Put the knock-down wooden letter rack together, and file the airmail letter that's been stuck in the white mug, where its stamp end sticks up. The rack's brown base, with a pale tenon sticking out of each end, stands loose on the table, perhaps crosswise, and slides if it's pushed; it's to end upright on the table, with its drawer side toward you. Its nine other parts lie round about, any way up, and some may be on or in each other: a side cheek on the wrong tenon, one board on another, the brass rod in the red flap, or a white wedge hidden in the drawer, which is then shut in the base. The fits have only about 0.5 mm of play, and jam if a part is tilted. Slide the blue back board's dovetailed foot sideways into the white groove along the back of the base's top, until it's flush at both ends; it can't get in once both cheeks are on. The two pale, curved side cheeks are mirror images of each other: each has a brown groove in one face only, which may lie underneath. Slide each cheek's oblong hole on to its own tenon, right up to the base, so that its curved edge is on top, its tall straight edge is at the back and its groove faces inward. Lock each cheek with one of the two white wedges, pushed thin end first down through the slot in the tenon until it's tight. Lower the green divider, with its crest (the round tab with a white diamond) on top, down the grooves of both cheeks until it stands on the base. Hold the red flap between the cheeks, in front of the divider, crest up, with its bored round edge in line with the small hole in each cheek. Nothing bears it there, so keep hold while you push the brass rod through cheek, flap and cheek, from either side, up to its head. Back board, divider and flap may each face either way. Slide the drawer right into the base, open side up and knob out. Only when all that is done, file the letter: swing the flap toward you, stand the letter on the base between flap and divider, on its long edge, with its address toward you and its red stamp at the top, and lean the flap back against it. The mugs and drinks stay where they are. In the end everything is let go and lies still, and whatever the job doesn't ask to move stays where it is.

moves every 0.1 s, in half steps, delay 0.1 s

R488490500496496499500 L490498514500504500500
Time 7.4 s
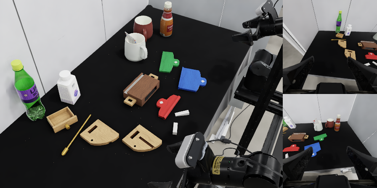C546 R596647476427547550557501582100 L516647336422551537544501590099

R478478500493492497500 L482494527500510498500
R453464500489488496500 L466492550501516496500
R437452500485484494500 L452490567501520496500
R433452501485484496500 L452490569503520495500
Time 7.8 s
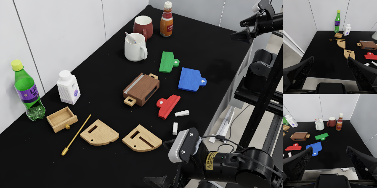C546 R590644476427554543553504585100 L511646341426553541549501587099

R425456500487484496460 L451496571504520497500
R419462501487486494460 L451500573505520495500
R413464500487484494460 L448504577505518495500
R408470495487484494460 L446508578505516495500
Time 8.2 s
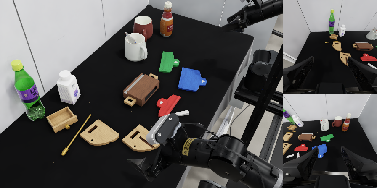C546 R579639476427561532546509588054 L503646352432555549558498582099

R406476493489484494460 L446512576506514497500
R405482491489484494464 L446516576506512497500
R405490489489486494480 L447522574506510497500
R405496487489488494500 L449528571504508497500
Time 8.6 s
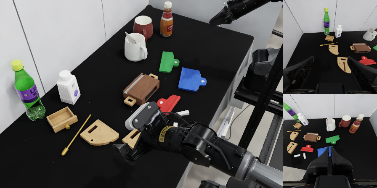C546 R564637474429567520539513591000 L495650364438557554563495578099

R404500483489488494500 L449528569504506497500
R406506481489490496500 L450536567
R407510479489490496500 L450540565502504498500
R409514476491490495500 L452540563
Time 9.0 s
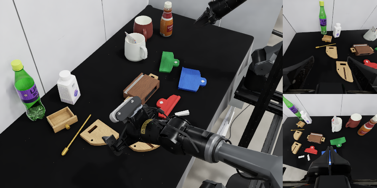C546 R550639471432573511534517593000 L487657374441559555565494576099

R413520474491490493500 L453546558500502500500
R414524472491492493500 L453548556500500502500
R416530471491492493500 L452548554499498504500
R420530469493492495500 L455548550
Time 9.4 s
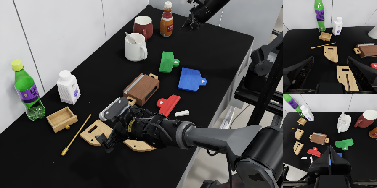C546 R537645467438578504530520593000 L480669382443563553565495576099

R421536466493492495500 L459548545499498504500
R423538466493494495500 L462546543497498505500
R427542463493494495500 L467540536
R429546463493494497500 L473532531
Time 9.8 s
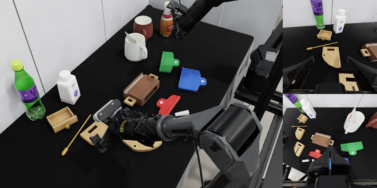C546 R526653461442582498527521594000 L475679387443565550565498576099

R433548462493494497500 L474528529501498504500
R437552462495494497500 L478522528
R441554461495494495500 L480518526501500504500
R446552464495496497500 L482514523
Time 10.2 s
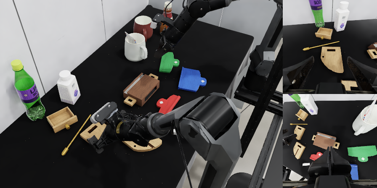C546 R517663455447584494525523594000 L472684390442565549564499577099

R449554464495496497500 L483510521
R452556465495496497500 L485506521
R460556468 L487500518
R467556473498496498500 L488496516
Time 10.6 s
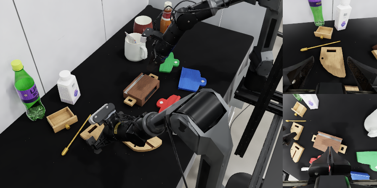C546 R511674450451587491524524594000 L470687391442565549564499577099

R476552480 L492494513
R484550486 L494494511
R489534492 L494494511
R493532495 L494492511
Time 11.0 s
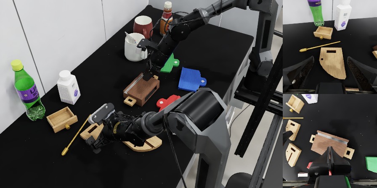C546 R508682447452587490524525594000 L470687391442565549564499577099

R493530497 L496492511
R496526499 L495494509
R496524499 L499496504
R496520499
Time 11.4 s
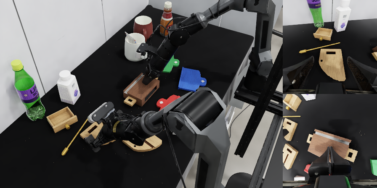C546 R508685447451587489524525594000 L469687393441564550564499577099

R496522501
R500522500
R502526502
R504532501
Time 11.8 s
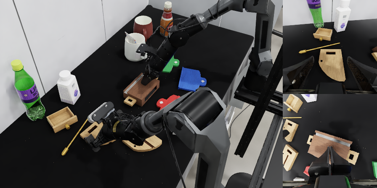C546 R506685447449585489523526594000 L469687393441564550564499577099

R506534501501498494500
R509534503501498494500
R511534502501498492500
R511534502501498492500
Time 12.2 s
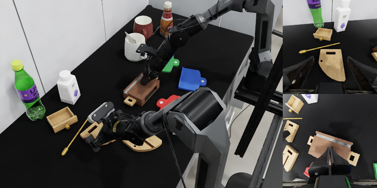C546 R506685447448584489522526594000 L469687393441564550564499577099

R511534502501500492500
R512534500503500491500
R512534502503500491500
R511532502501500492500
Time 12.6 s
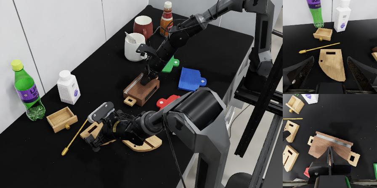C546 R505685447447584489523527594000 L469687393441564550564499577099

R512530502503498491500
R512530502503498491500
R512530502503498491500
R512530502503498491500
R512530502503498491500
R512530502503498491500
R512530502503498491500
R512530502503498491500
R512530502503498491500
R512530502503498491500 L495506505
R512530502503498491500 L487512510
R512530502503498491500 L480522515
R512530502503498491500 L478530516
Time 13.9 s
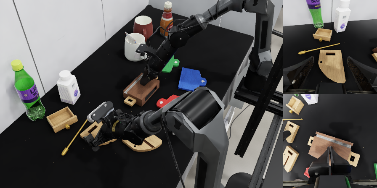C546 R505685447447584489523527594000 L468688394441564550564499576099

R512530502503498491500 L478530514
R512530502503498491500 L481524507498498500500
R512530502503498491500 L483518505
R512530502503498491500 L482518503
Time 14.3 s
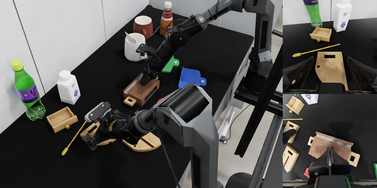C546 R505685447447584489523527594000 L466691397442564550565499576099

R512530502503498491500 L482518503
R512530502503498491500 L482518503
R512530502503498491500 L486516502
R512530502503498491500 L488514500
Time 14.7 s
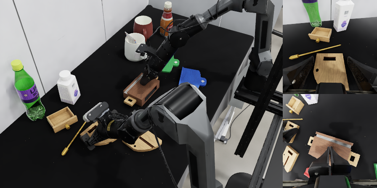C546 R505685447447584489523527594000 L464693398441564550565500576099

R512530502503498491500 L490512500
R512530502503498491500 L492510499500498498495
R512530502503498491500 L493508497500498498495
R512530502503498491500 L495508495
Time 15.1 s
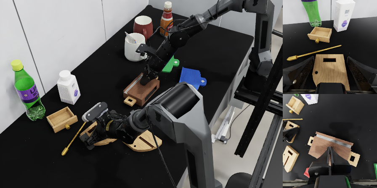C546 R505685447447584489523527594000 L463693399441563550565500576095

R512530502503498491500 L495508495
R512530502503498491500 L495508495
R512530502503498491500 L497506496
R512530502503498491500 L498504498498498500460
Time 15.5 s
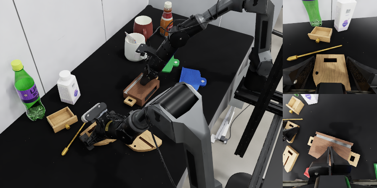C546 R505685447447584489523527594000 L463694398441564550564499577095

R512530502503498491500 L500502498498500500460
R512530502503498491500 L500502498498500500460
R512530502503498491500 L500502498500500500460
R512530502503498491500 L500502500500500500460
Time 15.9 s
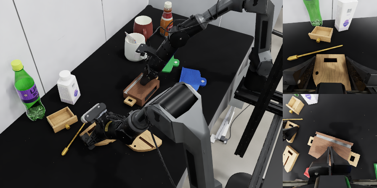C546 R505685447447584489523527594000 L463694398441564549564499577085

R512532502503498491500
R512530502503498491500
R512530502503498491500
R512530502503498491500
R512530502503498491500
R512530502503498491500
R512532502503498491500
R512530502503498491500
R512530502503498491500
R512530502503498491500
R512530502503498491500
R512530502503498491500
R512530502503498491500
R512530502502498489500 L500490500
R512530502503498491500 L498480500
R514530502503498491500 L500458502
R514532502502498489500 L504438501
R512530502503498491500 L505426507506498497490
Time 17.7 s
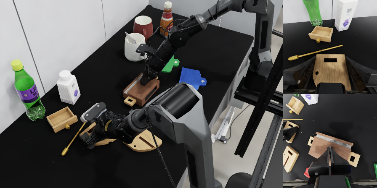C546 R505685447447584489523527594000 L463692398442565548564500577085

R512530502503498491500 L508426511509498492490
R512530502503498491500 L513442516512496486490
R512530502502498489500 L515454520513494482490
R512530502503498491500 L518466521516490477490
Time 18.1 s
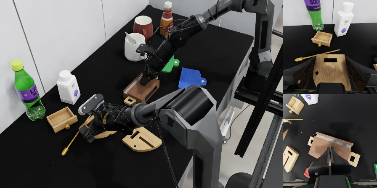C546 R505685447447584489523527594000 L463685399444567549562494578085

R512530502503498491500 L518470523518490475490
R512530502503498491500 L523472527519488470490
R512530502503498491500 L523472531523484466490
R512530502503498491500 L528476532522482462490
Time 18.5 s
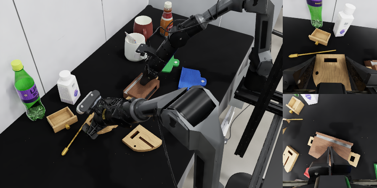C546 R505685447447584489523527594000 L465683402451571550554480581085

R512532502502498489500 L528478532522480460490
R512530502502498489500 L529482530519480458490
R512530502503498491500 L529484528518480459490
R514530502503498491500 L531488525514480459490
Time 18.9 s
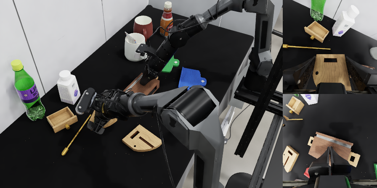C546 R505685447447584489523527594000 L469681406461576553535459584085

R512530502503498491500 L531490525514478459490
R512530502503498491500 L530492523511478458490
R512530502503498491500 L530492521510478460490
R512530502502498489500 L532492521508478460490
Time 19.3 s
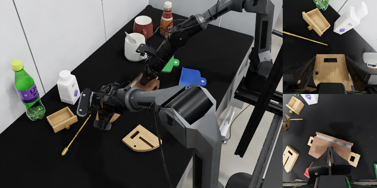C546 R505685447447584489523527594000 L473682409471580553513449585085

R512530502503498491500 L532492519506476461490
R514530502503498491500 L531492517503474459490
R512532502502498489500 L531492515503474459490
R512532502502498489500 L531494515502474461490
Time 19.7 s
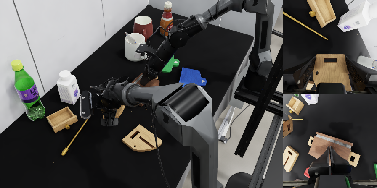C546 R505685447447584489523527594000 L476682412480584551491446584085

R512530502503498491500 L531494515500474462490
R514530502503498491500 L533494513498472462490
R514530502502498489500 L532494511496472462490
R512530502503498491500 L532496509494472463490
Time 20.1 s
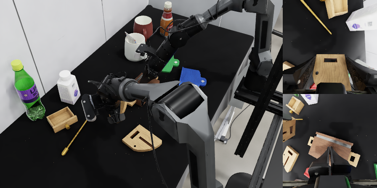C546 R505685447447584489523527594000 L480683414491587548463453580085

R512530502503498491500 L530496507494472463490
R512530502503498491500 L530496507492470465490
R512530502503498491500 L529496505490470465490
R512530502503498491500 L531498505488468465490
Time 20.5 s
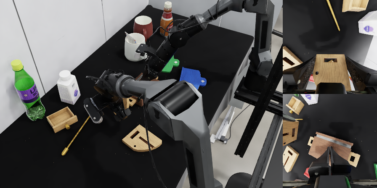C546 R505685447447584489523527594000 L483684415499590544444463574085

R514530502502498489500 L531500505487468468490
R512530502503498491500 L531500505487470468490
R512530502503498491500 L529502505485470470490
R512532502502498489500 L527500504486474474490
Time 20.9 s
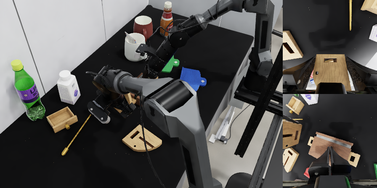C546 R505685447447584489523527594000 L486685416507592537424481562085

R512530502503498491500 L527502504486476478490
R512530502503498491500 L523500504489482484490
R514532502502498489500 L521500505492486487490
R512530502503498491500 L519500505492490489490
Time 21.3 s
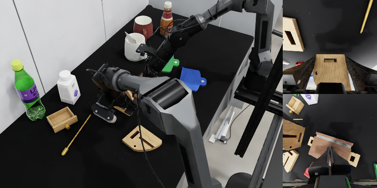C546 R505685447447584489523527594000 L488687417512594533415493552085

R512530502503498491500 L517500507492492491490
R512530502502498489500 L515498508495494493490
R512530502503498491500 L515498508497496494490
R514530502503498491500 L513496506
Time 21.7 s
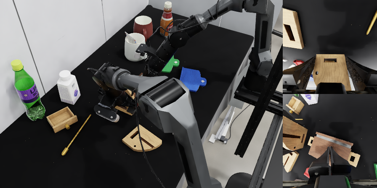C546 R505685447447584489523527594000 L489689419514594531412497548085

R512530502503498491500 L511494506
R512532502502498489500 L509490505
R512530502502498489500 L509488505
R512530502503498491500 L511486502
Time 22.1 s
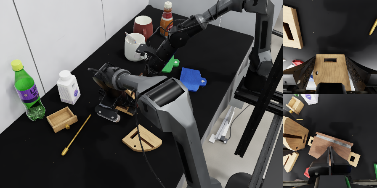C546 R505685447447584489523527594000 L490690419514594530412498547085

R514530502503498491500 L511488502
R512530502503498491500 L511488502
R512532502502498489500 L508488501
R512530502502498489500 L506488499
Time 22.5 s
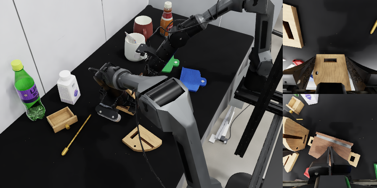C546 R505685447447584489523527594000 L491690419515594530412499548085

R514530502503498491500 L502490500
R514530502503498491500 L500492500
R512530502502498489500 L500496500
R512532502502498489500
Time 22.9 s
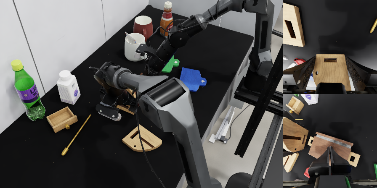C546 R505685447447584489523527594000 L491689419515594530412499548085

R512530502503498491500
R514530502503498491500
R514530502502498489500
R512530502502498489500
R512530502503498491500 L502504502
R514532502503498491500 L503508504
R514530502502498489500 L508514509
R512530502502498489500 L510518513502498498490
R514530502502498489500 L511518516
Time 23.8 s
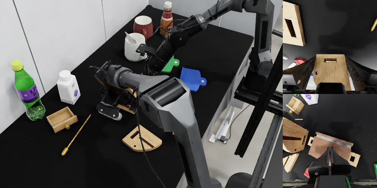C546 R505685447447584489523527594000 L492688420515594530413499549085

R514532502502498489500 L509518519
R514530502502498489500 L509518515
R514530502502498489500 L505514515500498500490
R514530502502498489500 L500514514
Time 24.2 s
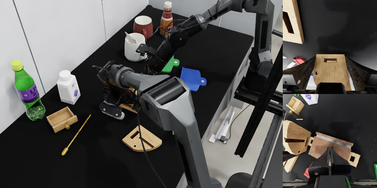C546 R505685447447584489523527594000 L494690422516594530413500548085

R514530502502498489500 L498514512
R514530502502498489500 L493516509
R514530502502498489500 L491516508
R514530502502498489500 L489514510
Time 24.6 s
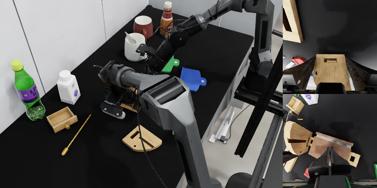C546 R505685447447584489523527594000 L494690423516594530412500548085

R514530502502498489500 L485512509
R514530500502498489500 L485510509
R514530500502498489500 L487508508
R514530502502498489500 L491508506
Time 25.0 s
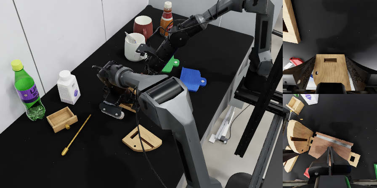C546 R505685447447584489523527594000 L493691423516594530412500548085

R514530502502498489500 L493508505
R512530502502498489500 L495510505506502497490
R514530502502498489500 L495510505509504494490
R514530502502498489500 L495510507515504491490
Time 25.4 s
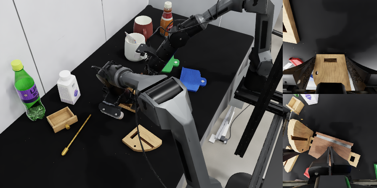C546 R505685447447584489523527594000 L493691423518593531413500549085

R514530502502498489500 L497510507518504489490
R514532502502498489500 L497510507522504486490
R514532502502498489500 L499510508522506486490
R514530502502498489500 L499510508522506486490
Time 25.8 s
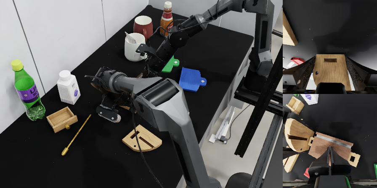C546 R505685447447584489523527594000 L492692424526588540415501553085

R514530502502498489500 L502510510520506487490
R514530502502498489500 L506508511520504487490
R514530502502498489500 L508508513520504487490
R514530502502498489500 L512506514518502487490
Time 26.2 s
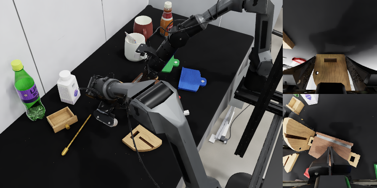C546 R505685447447584489523527594000 L492692424533582547418500557085

R514530502502498489500 L515506516516500487490
R514532502502498489500 L517502517511498492490
R514530502502498489500 L517500519507498495490
R514532502502498489500 L517500517506498497490
